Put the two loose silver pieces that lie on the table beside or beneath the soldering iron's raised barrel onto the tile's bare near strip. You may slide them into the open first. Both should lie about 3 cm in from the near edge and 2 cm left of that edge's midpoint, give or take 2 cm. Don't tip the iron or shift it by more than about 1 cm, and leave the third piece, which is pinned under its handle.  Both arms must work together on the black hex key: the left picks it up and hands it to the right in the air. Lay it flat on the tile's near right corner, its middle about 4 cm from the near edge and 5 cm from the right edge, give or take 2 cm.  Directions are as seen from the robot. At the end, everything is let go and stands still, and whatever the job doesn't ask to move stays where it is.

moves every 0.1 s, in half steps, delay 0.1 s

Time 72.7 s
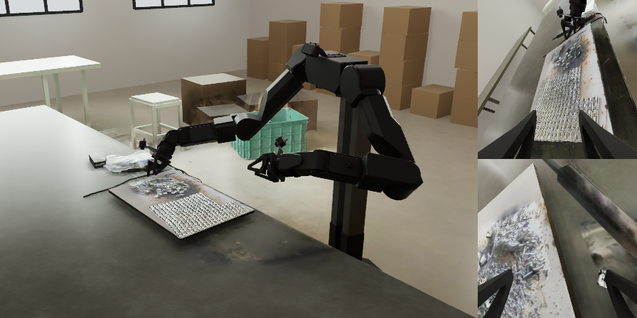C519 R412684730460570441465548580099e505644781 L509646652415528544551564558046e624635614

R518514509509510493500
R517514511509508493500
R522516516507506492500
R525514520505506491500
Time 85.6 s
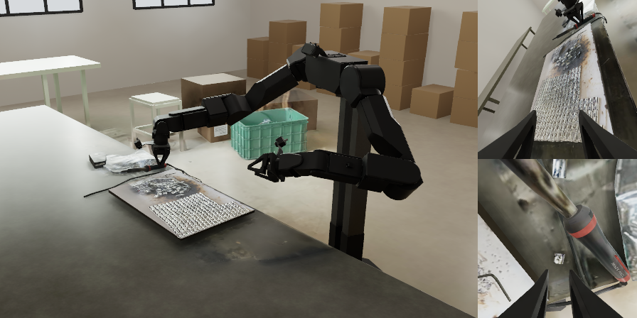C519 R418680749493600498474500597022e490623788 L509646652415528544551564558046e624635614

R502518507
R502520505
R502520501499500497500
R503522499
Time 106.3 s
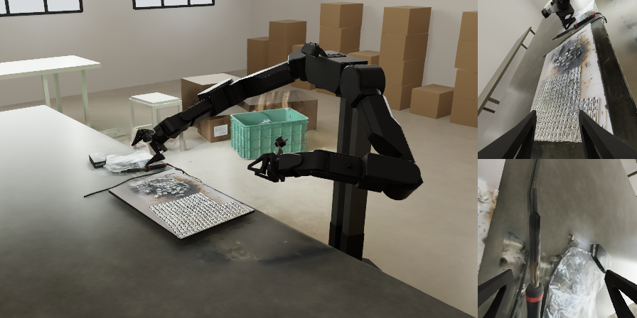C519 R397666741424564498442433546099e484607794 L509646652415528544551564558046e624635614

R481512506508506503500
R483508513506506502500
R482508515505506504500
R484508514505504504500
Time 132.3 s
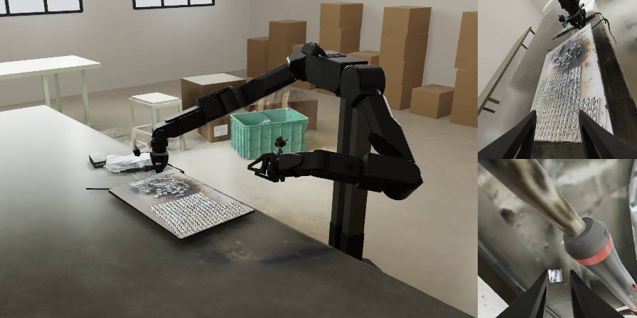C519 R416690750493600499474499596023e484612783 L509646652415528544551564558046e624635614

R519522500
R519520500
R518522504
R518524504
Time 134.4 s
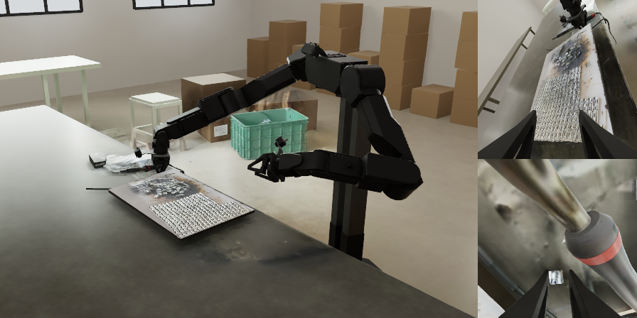C519 R417691750492600499474499597018e485613785 L509646652415528544551564558046e624635614

R508510501
R509510499
R509510499
R509510499498498499495
R510510497498498499495
R510510497
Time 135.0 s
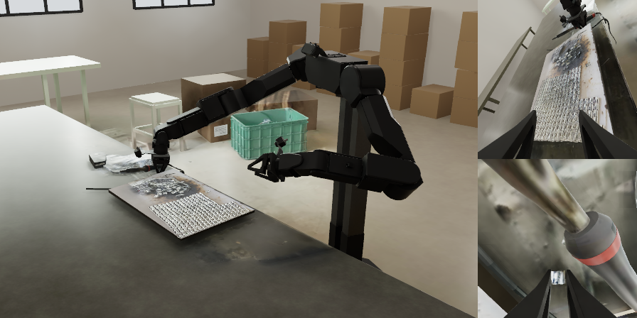C519 R417691750491600498474499597013e485614785 L509646652415528544551564558046e624635614

R509510499
R509510499
R509510499
R509510499
R509510499
R508510501
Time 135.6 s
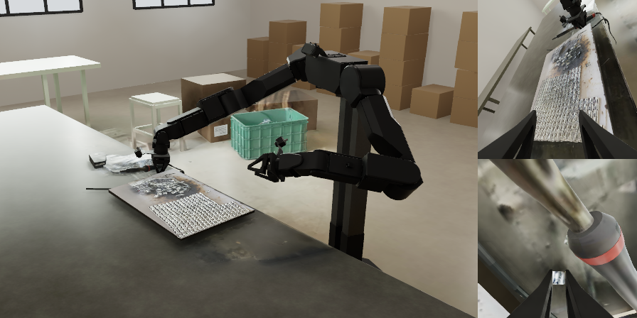C519 R417691750491600498474500597013e485614785 L509646652415528544551564558046e624635614

R508510501
R506510500
R506508500501500498495
R508508503501500498495
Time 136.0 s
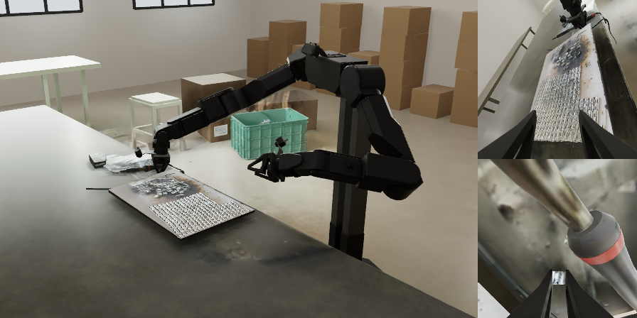C519 R417691750491600498474500597012e485614785 L509646652415528544551564558046e624635614

R505510504
R506510502
R505508504
R505508504501500498507
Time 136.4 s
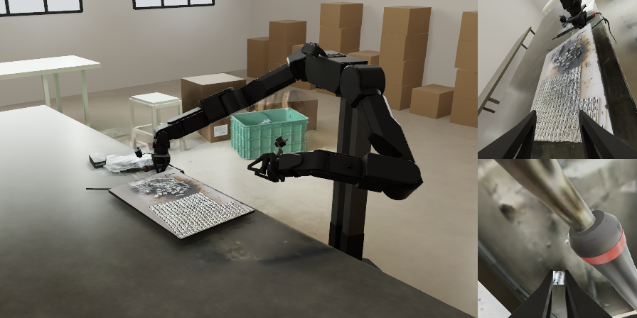C519 R417691750491600498474500596012e485614785 L509646652415528544551564558046e624635614

R505508504
R505508504
R505508504
R506510502
R506510502
R505508504
R505508504
R506508502
R506508502
R505508504
R505510504
R505508504
R503486503
R499464502
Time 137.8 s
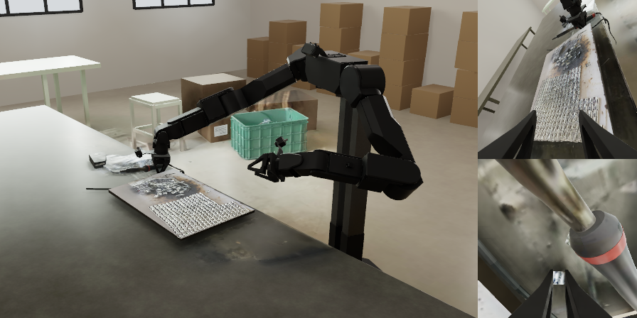C519 R418691750492600498473500596012e485614787 L509646652415528544551564558046e624635614

R496422501
R491386501
R505382474497490509500
R518390445493480512500
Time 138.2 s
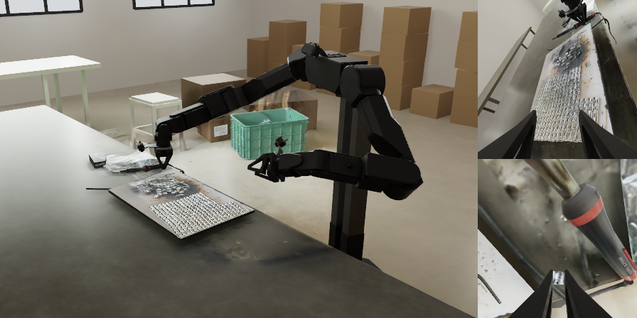C519 R421678752495600500475499597012e486612793 L509646652415528544551564558046e624635614

R536430424491474512500
R540464425493474512500
R547486434497476509500e499494504
R534500464499484504500e497486503
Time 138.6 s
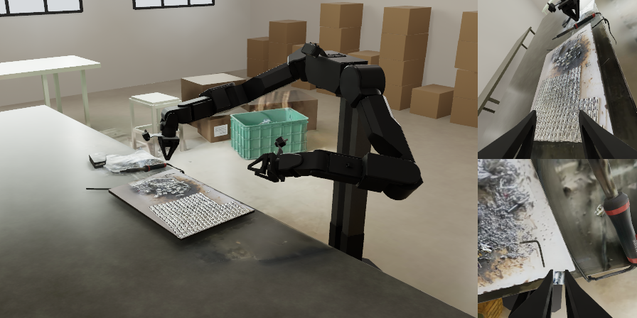C519 R429671737489599493460503592012e486611798 L509646652415528544551564558046e624635614

R531494467500484506500
R529486460499484508500
R544488444497478508500
R535498457498484506500
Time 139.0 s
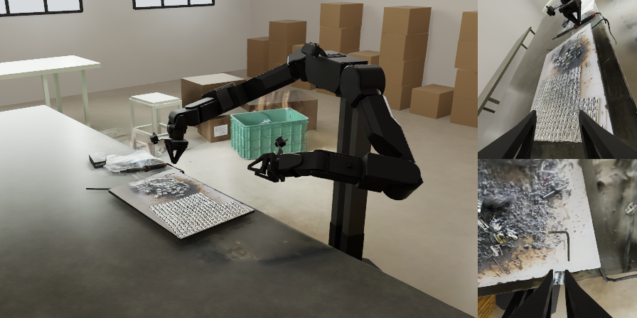C519 R436670730487599490451502587012e486611798 L509646652415528544551564558046e624635614

R537500456498484506500
R541498445498480506500e492488482
R553496430495474507500e490488475
R535490449500480506500
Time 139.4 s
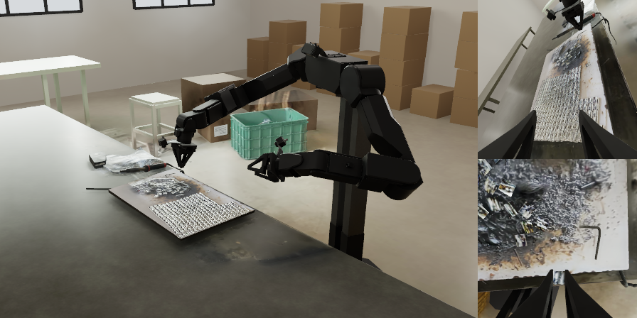C519 R446674723487598488441503581012e487613797 L509646652415528544551564558046e624635614

R526476446497484509500
R531482443497482509500
R545484427495476509500
R535488445496482505500
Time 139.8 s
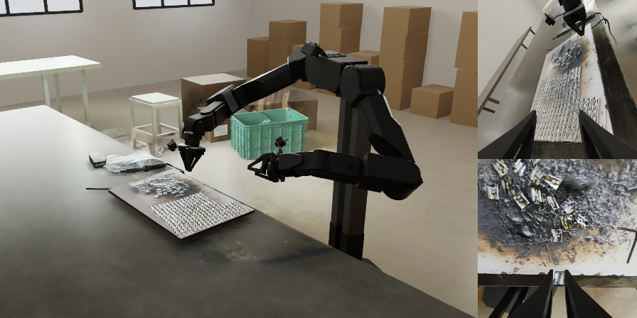C519 R452672714484597484433502574012e486613793 L509646652415528544551564558046e624635614

R535496451498484506500
R537504450497482508500e494494470
R546508444498480506500e493498466
R542510449499486502500
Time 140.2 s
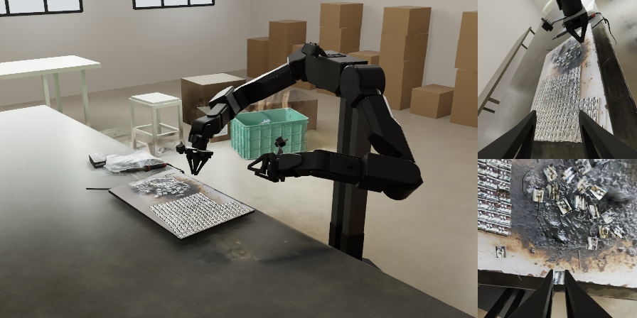C519 R460674705484597480425501566012e486615789 L509646652415528544551564558046e624635614

R524506458499494504500
R522512470
R519514477
R511512481
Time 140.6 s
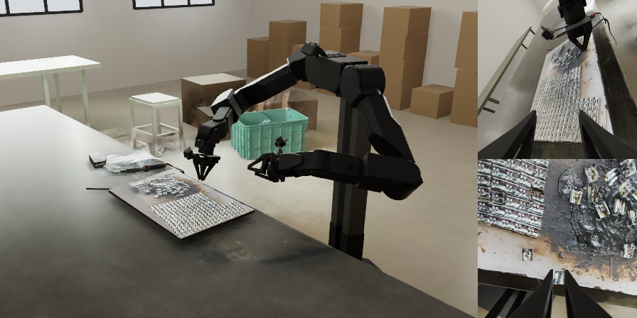C519 R465676699484596479424501565012e486616784 L509646652415528544551564558046e624635614

R506510483
R507510486
R505512487
R502512490
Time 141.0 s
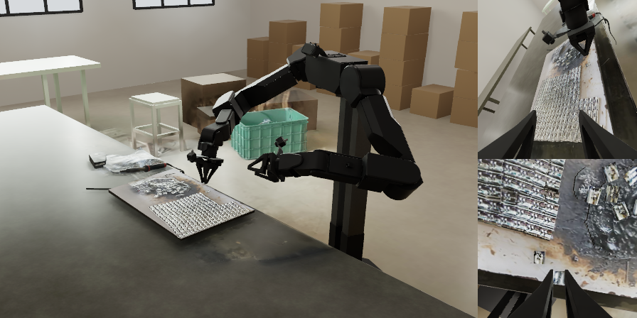C519 R467678697484596478423502564012e487618782 L509646652415528544551564558046e624635614

R502510488
R499508491
R496506492
R494504498
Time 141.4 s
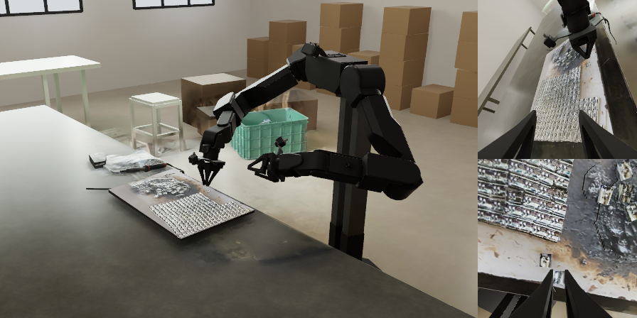C519 R468679695484596478423502564012e487619780 L509646652415528544551564558046e624635614

R494502500
R494502498
R494500498
R494500498
R494500498
R494500498
R494500498
R492498497
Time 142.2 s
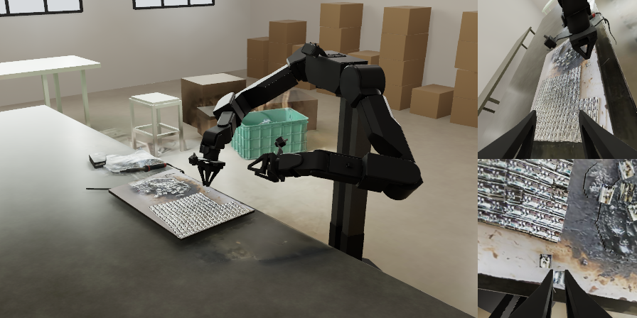C519 R468680695484596479423501564012e487619780 L509646652415528544551564558046e624635614

R492496497
R494496498
R496496499
R496496499
R496496499
R494496498
R496496499
R496496499
R496494499
R496494499
R496494499
R496494499
R496494499
R496494499
R496496499
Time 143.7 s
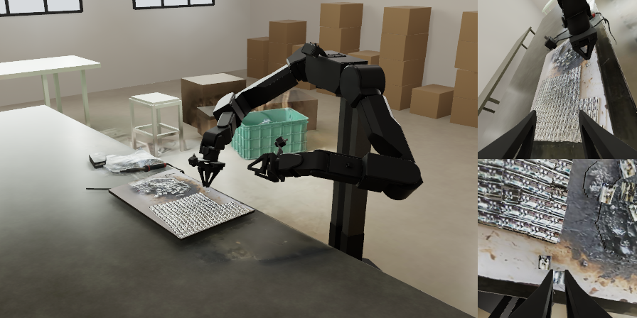C519 R468680695483596479423501564012e487619780 L509646652415528544551564558046e624635614

hold
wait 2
R498506499
R500512500
R500514500
